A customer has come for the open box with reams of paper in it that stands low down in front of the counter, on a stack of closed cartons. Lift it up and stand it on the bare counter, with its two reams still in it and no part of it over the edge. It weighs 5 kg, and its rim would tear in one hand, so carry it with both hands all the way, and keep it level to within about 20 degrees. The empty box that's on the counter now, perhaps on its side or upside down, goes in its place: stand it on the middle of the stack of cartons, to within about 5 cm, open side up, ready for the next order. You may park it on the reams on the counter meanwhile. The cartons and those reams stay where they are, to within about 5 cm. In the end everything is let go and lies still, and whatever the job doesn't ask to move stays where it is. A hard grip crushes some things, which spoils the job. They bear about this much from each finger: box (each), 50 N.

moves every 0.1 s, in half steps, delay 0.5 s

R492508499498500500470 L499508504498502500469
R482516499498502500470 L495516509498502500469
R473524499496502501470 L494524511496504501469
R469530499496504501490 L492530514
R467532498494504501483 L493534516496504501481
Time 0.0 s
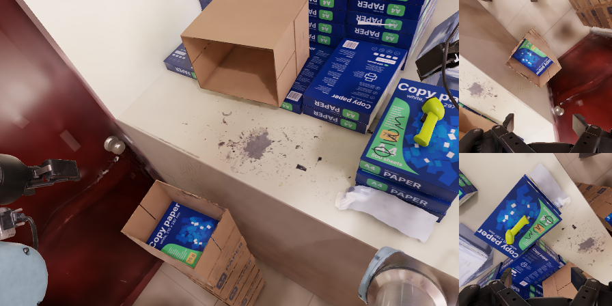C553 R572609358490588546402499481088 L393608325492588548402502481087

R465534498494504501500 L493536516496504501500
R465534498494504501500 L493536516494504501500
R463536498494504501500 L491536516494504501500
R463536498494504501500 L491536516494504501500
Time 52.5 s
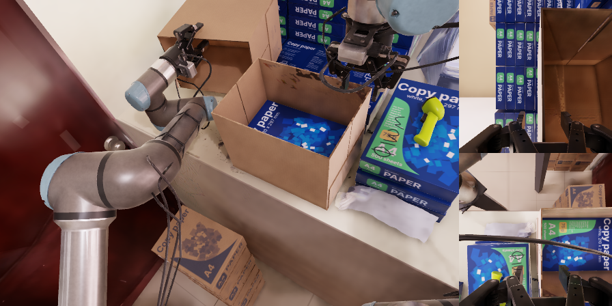C553 R540625366500600500418500557058 L450639474559500581500600500057

L501498506500498500460
L501498504
L500498502500500500460
L500498502500500500470
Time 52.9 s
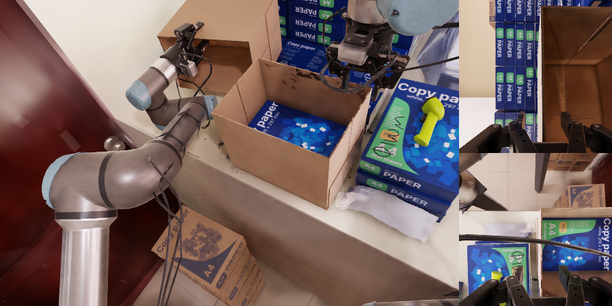C553 R540625366500600500418500557058 L450639474559500581500600500057

L500498500500500500483
L500498500500500500483
L500498500500500500491
L500500500500500500495
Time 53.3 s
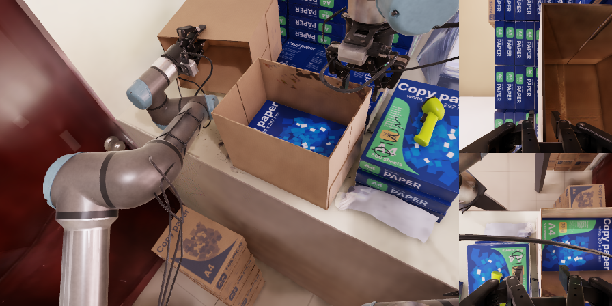C553 R540625366500600500418500557058 L450639475558500581500600500023

L500500500500500500495
L500500500500500500495
hold
hold
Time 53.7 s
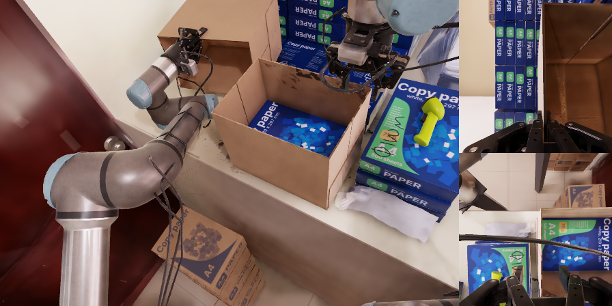C553 R540625366500600500418500557058 L450639475558500581500600500005

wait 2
L500490498
L497482496
L490466490498502500495
L483452483496504501495
L470436469494504503495
L456426459490506504495
L443418441487508506495
L431412429483508509495
L435426432483508509495
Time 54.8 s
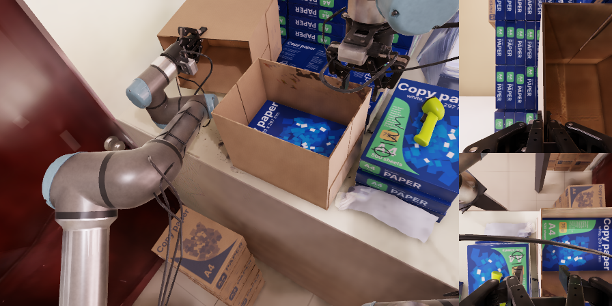C553 R540625366500600500418500557058 L450638475558501581500600499005

L443440439485506509495
L455454449487504506495
L462464456489504506495
L464468460491504506495
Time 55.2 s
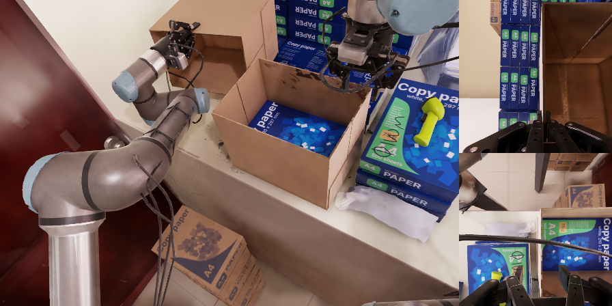C553 R540625366500600500418500557058 L446630470560505580498600495005

L467472463491504506495
L467472463490504504495
L469474465490502504495
L469476465490502504495
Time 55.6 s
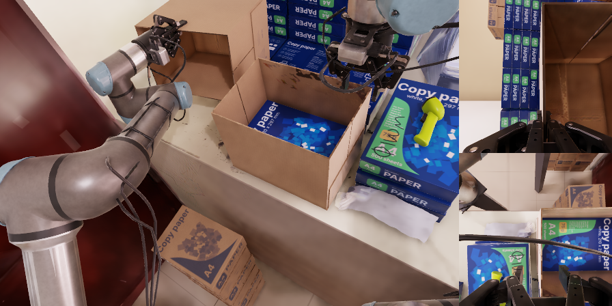C553 R540625366500600500418500557058 L439622463562513577495599488005

L469478463491502506495
L469480463489502506495
L469480461489502506495
L469482461489502506495
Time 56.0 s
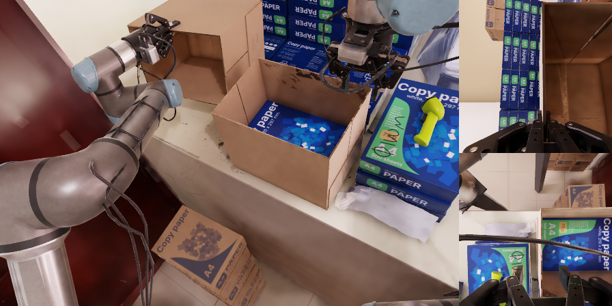C553 R540625366500600500418500557058 L436619459563517576492598484005

L468482459489502506495
L468482459489504506495
L471482460489504506495
L471486460489502508495
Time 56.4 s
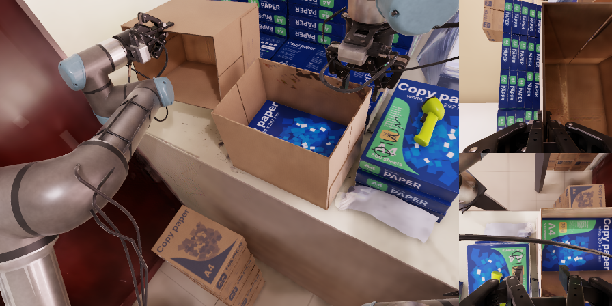C553 R540625366500600500418500557058 L432617455563522574490597480005

L471488460487502508495
L470490458487502508495
L470492457487502508495
L470492457485502509495
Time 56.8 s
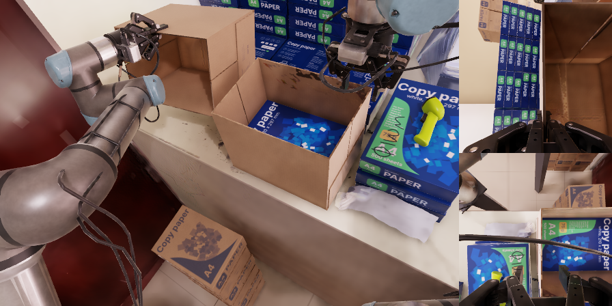C553 R540625366500600500418500557058 L429615450564527572487596475005

L470492457485502509495
L470492457485502509495
L472494458487502506495
L472496458487502506495
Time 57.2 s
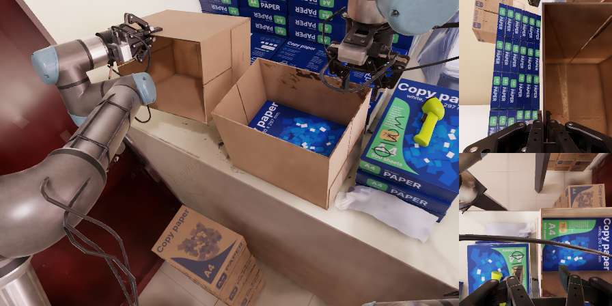C553 R540625366500600500418500557058 L426614446563533570484594470005

L472498458487502506495
L472500458487502508495
L472502456485502509495
L472504456485502509495
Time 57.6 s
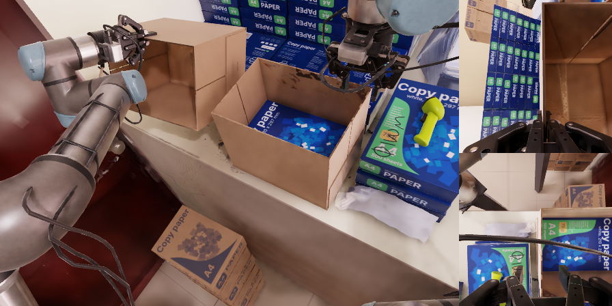C553 R540625366500600500418500557058 L422614441563540567480591464005

L470504455485502509495
L470504455485502509495
L475504464487500508495
L475506464487500508495
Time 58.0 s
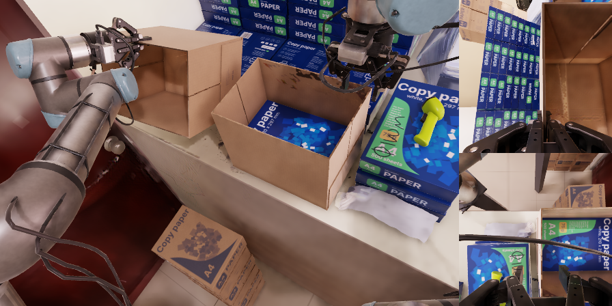C553 R540625366500600500418500557058 L420614436562545564477588459005

L477508463487500508495
L475510462487500508495
L474512458485502509495
L474514458485502509495
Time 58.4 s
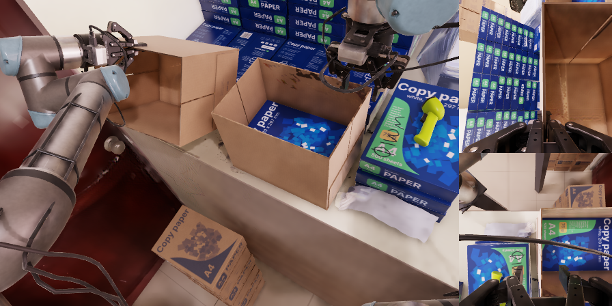C553 R540625366500600500418500557058 L416615431561552560474585454005

L472514456485502509495
L472514456485502509495
L477512463487500508495
L477514463489500508495
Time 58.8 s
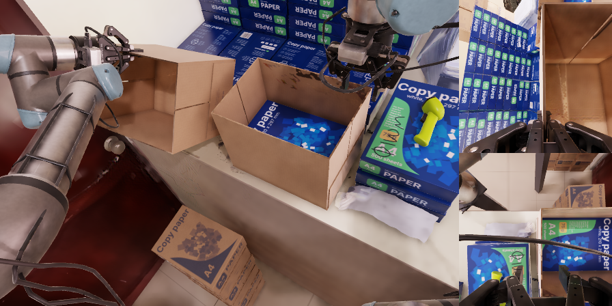C553 R540625366500600500418500557058 L414616427559557557471581449005

L478516465489502508495
L477518463487502508495
L477520461487502508495
L477520459487502508495
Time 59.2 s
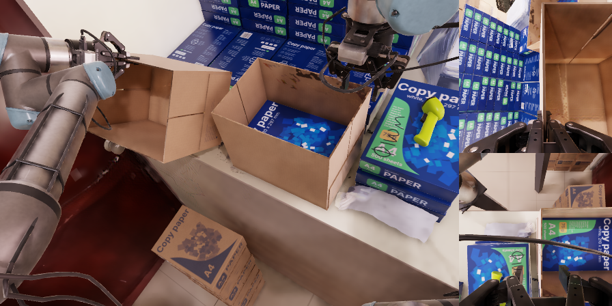C553 R540625366500600500418500557058 L411618422558563553468576444005

L477522459487502508495
L475522460487502508495
L477520461487502508495
L477522461487502506495
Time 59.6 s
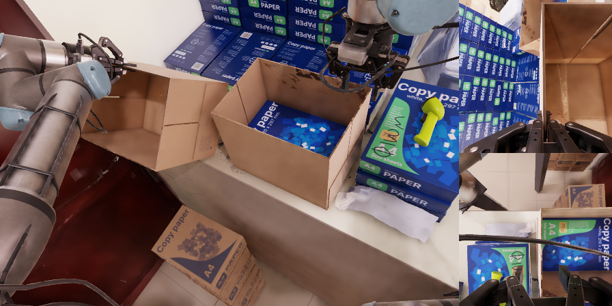C553 R540625366500600500418500557058 L409620418556567549465572441005

L477524463487502506495
L477526463487502506495
L477528463489502508495
L477528463489502508495
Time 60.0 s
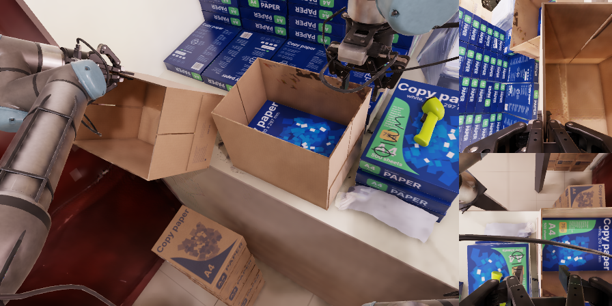C553 R540625366500600500418500557058 L406623413554572544462568437005

L477528463489502508495
L477528463489500508495
L480528465489500506495
L480530465489500506495
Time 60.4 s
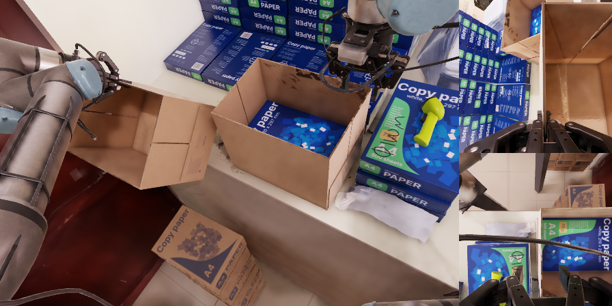C553 R540625366500600500418500557058 L404626409552576540459563434005

L482530467489502506495
L482532467491502506495
L482534467491502506495
L482534469491502506495
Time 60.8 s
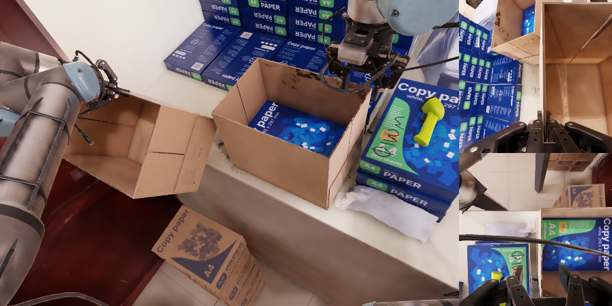C553 R540625366500600500418500557058 L401629404550579536457558431005

L482536469491502506495
L482536469491502506495
L482534469491502506495
L483534471491502506495
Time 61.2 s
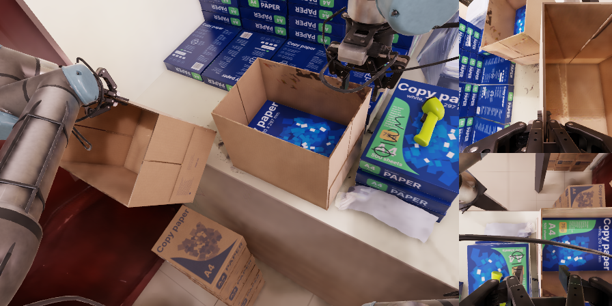C553 R540625366500600500418500557058 L399633401548582531455554429005

L485536472493502505495
L485538474492502503495
L485540474492502503495
L485540474492502503495
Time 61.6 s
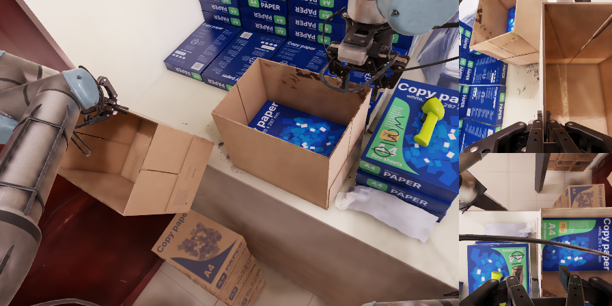C553 R540625366500600500418500557058 L398638397546584528453550427005

L485542474492502503495
L487542474493502505495
L488542476493500505495
L488544478493500505495
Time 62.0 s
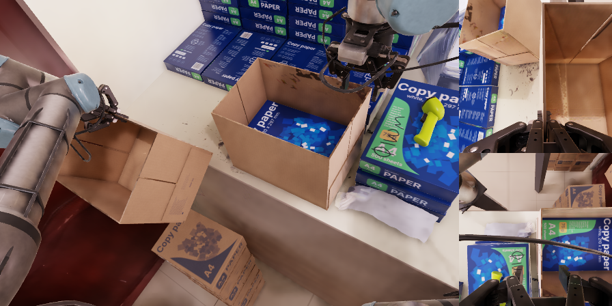C553 R540625366500600500418500557058 L396642394545586524451546426005

L490544479494500503495
L491544481494500503495
L493546483494500503495
L491548483494500503495
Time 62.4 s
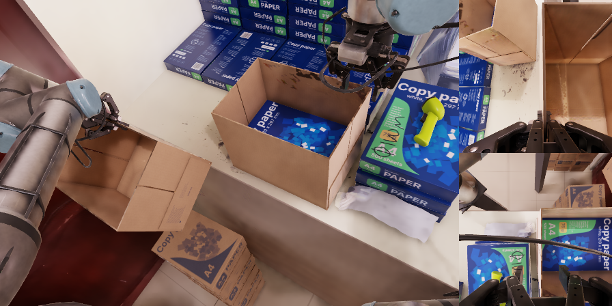C553 R540625366500600500418500557058 L395647391544587521450543425005

L493548483494502503495
L493548483494502503495
L493546483494502503495
L493546485
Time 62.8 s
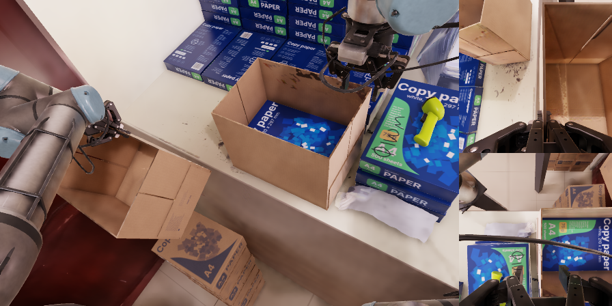C553 R540625366500600500418500557058 L394652388542589518449540424005

L496546487494500503495
L496548487
L496548489
L498550488494500503495
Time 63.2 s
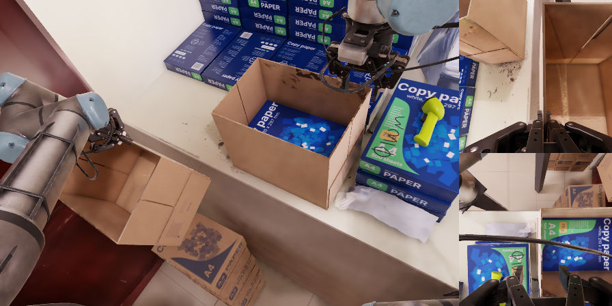C553 R540625366500600500418500557058 L393658386541590516448538423005

L498550488
L498550490494500503495
L500548490
L501548492
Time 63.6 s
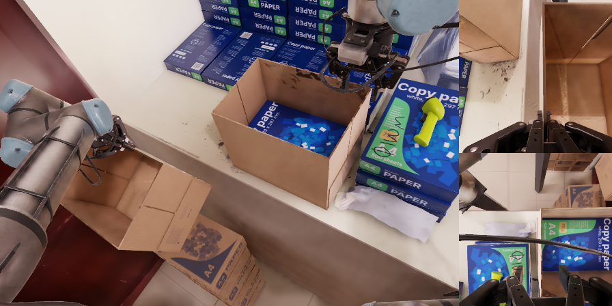C553 R540625366500600500418500557058 L392663384540590514448535422005

L501548492496500503495
L503548493
L503550493494498503495
L503550493
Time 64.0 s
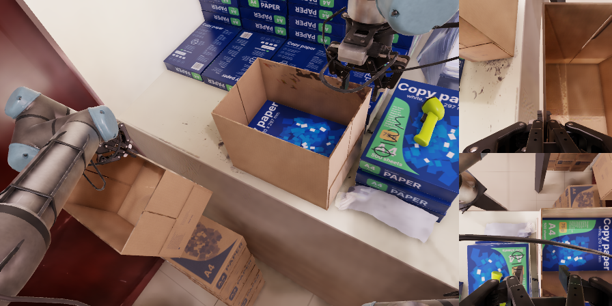C553 R540625366500600500418500557058 L392669383539591512447533422005

L503550493
L503552493496500503495
L503548493
L503548495496500503495
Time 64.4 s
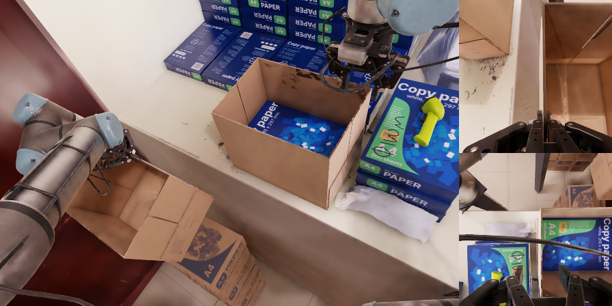C553 R540625366500600500418500557058 L392675382539592511447532421005

L504548497
L506550497494498503495
L506550497
L506550497
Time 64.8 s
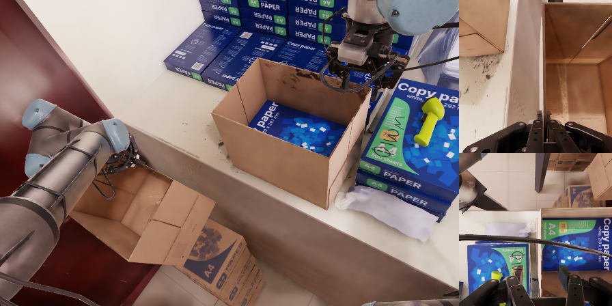C553 R540625366500600500418500557058 L393680381538592509447530420005

L506550497496498503495
L506550499496500503495
L506548499
L506548499496500503495
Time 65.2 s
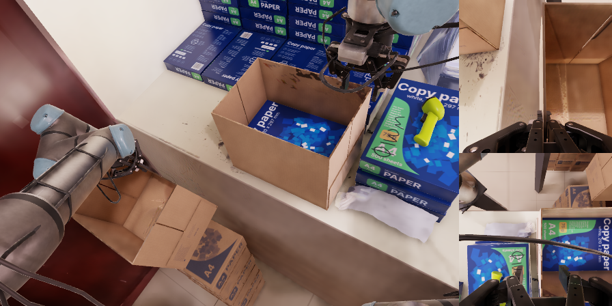C553 R540625366500600500418500557058 L393686381537593508447528420005

L508550499494500503495
L508550501494498503495
L508550501495498505495
L508550501497498505495
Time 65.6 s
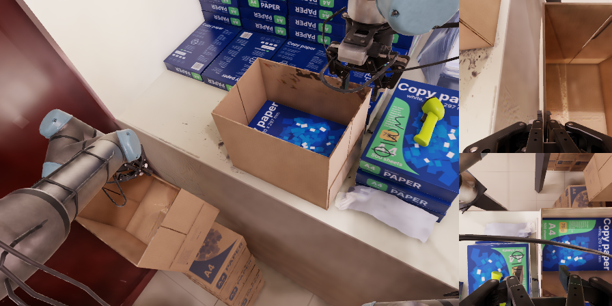C553 R540625366500600500418500557058 L394692381536593507447526419005

L508550501497498505495
L508550501
L508548501496500503495
L509548503496500503495
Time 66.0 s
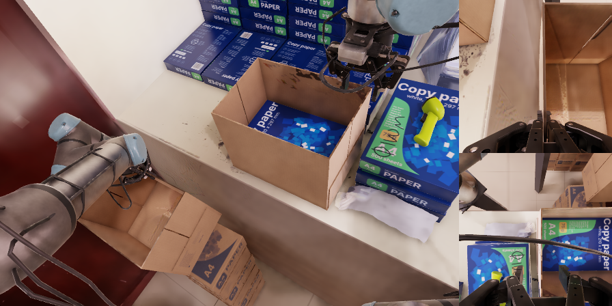C553 R540625366500600500418500557058 L395698381535594505447524419005

L511548502494500503495
L511548504494500503495
L511548504494498503495
L511548506495498505495
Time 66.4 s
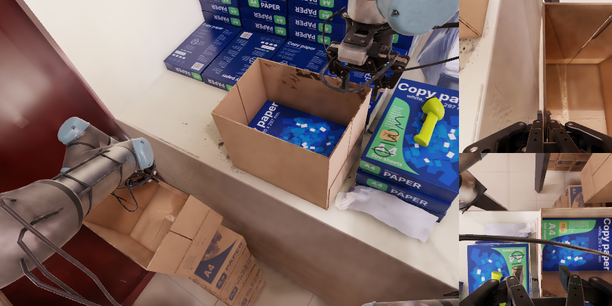C553 R540625366500600500418500557058 L396704381533594504447522418005

L511548506497498505495
L512548508497500505495
L509546507497500505495
L511546506495500505495
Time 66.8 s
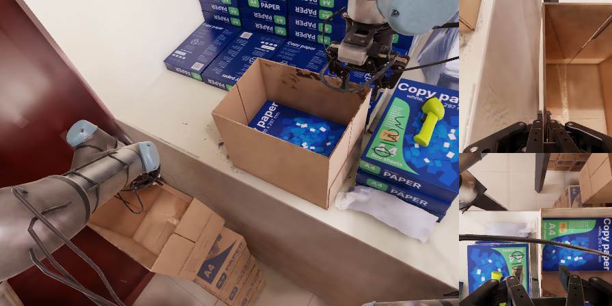C553 R540625366500600500418500557058 L397709381532595502447519417005

L511546506495500505495
L512546508495498505495
L512546508495498505495
L512546510
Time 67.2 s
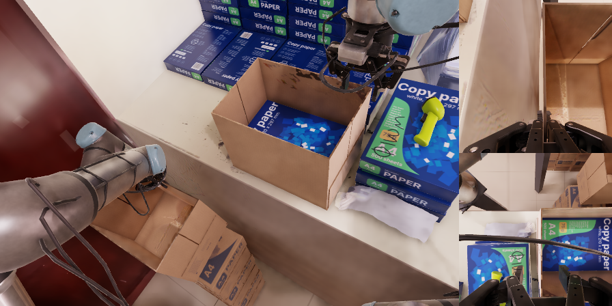C553 R540625366500600500418500557058 L398715382530595500447517417005

L512546510496500503495
L512546510496500503495
L512544508495500505495
L512546508495500505495
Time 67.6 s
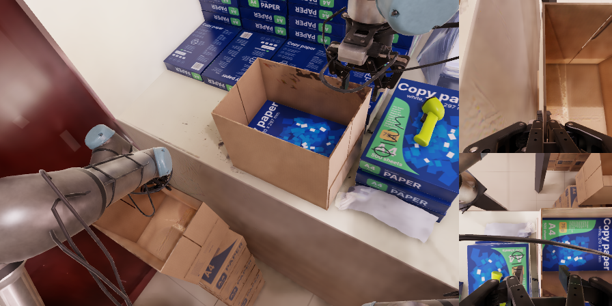C553 R540625366500600500418500557058 L400721382528596498447514416005

L512546508495500505495
L512546510495500505495
L512546510495500505495
L512546510495500505495
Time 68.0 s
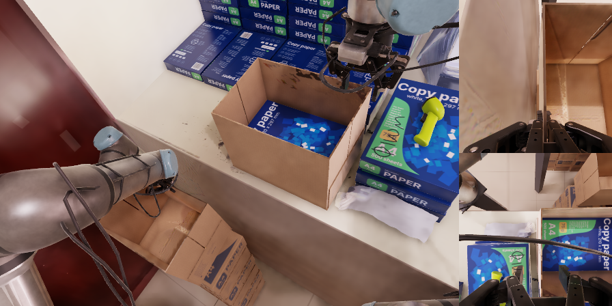C553 R540625366500600500418500557058 L401726383527596496447511416005

L512546510497498505495
L512546510497498505495
L512544510497498505495
L512542508
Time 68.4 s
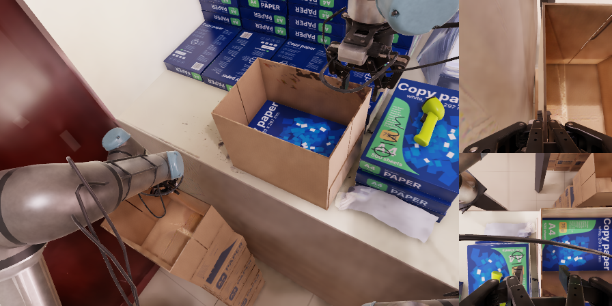C553 R540625366500600500418500557058 L403732384525597494447508416005

L510540508496500503495
L507536507
L507534507
L505530505498500502495
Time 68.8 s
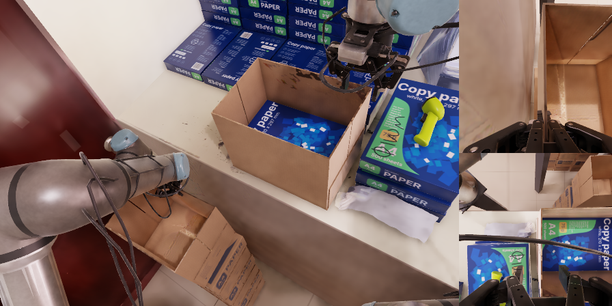C553 R540625366500600500418500557058 L404737385523597492447506415005

L505528505
L505524505
L503522506498500502495
L503520504
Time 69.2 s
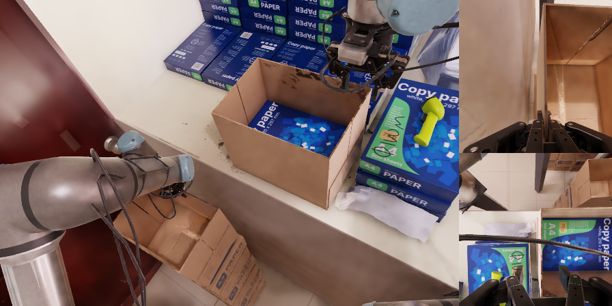C553 R540625366500600500418500557058 L405742386522597491447504415005

L503518504
L503516504
L503516504
L503514504
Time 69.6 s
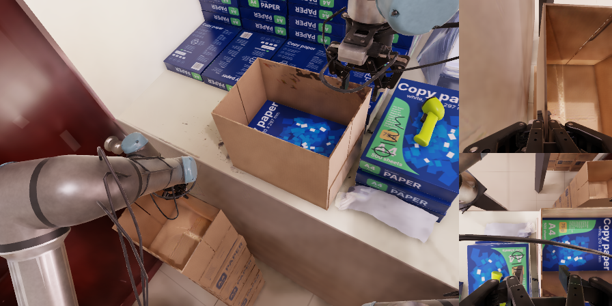C553 R540625366500600500418500557058 L406746386521597490447503415005

L503512504498500502495
L503510504
L503510504
L502510502
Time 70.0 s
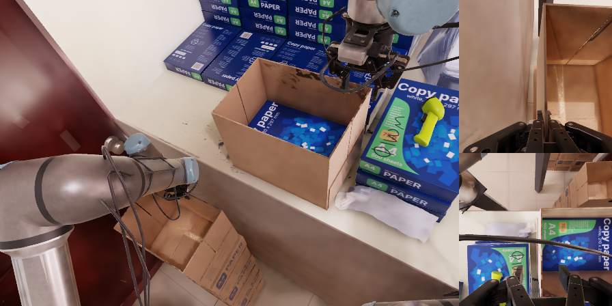C553 R540625366500600500418500557058 L406748387521597489447502415005

L500510502
L500508502
L500508502
L501508504
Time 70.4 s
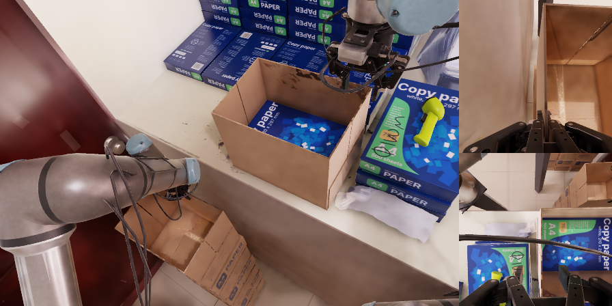C553 R540625366500600500418500557058 L407749387520597489447501415005

L501508504
L501508504
L502508502
L502508502
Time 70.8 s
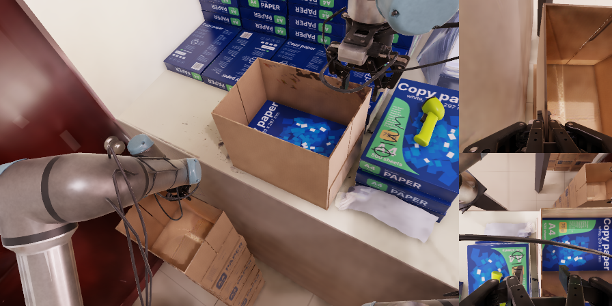C553 R540625366500600500418500557058 L407751387520597488447500415005

L502506502
L500504502
hold
hold
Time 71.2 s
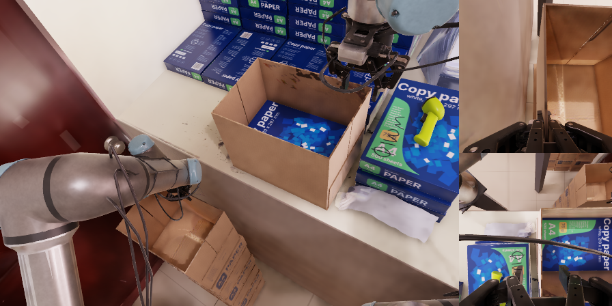C553 R540625366500600500418500557058 L407752387520597488447500415005

hold
hold
hold
hold
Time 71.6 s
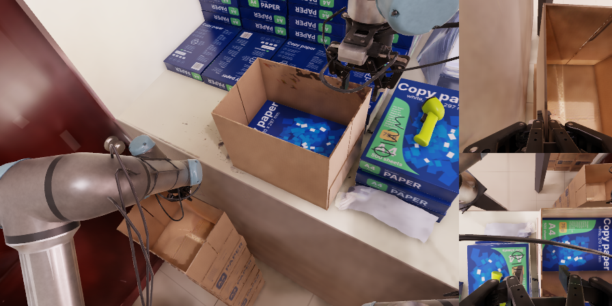C553 R540625366500600500418500557058 L407752387520597488447501415005

hold
L500502500
L500504500
L500506500
L500504500
L500506500
L500506500
L500506498
L500506498
L500506498
L500506498
L500508498
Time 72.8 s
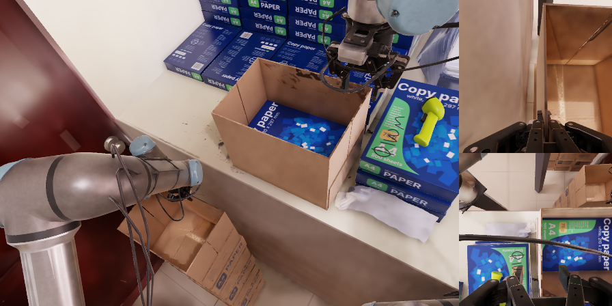C553 R540625366500600500418500557058 L407753387520597488447501415005

L500506498
L500506498
L500506500
L500508500
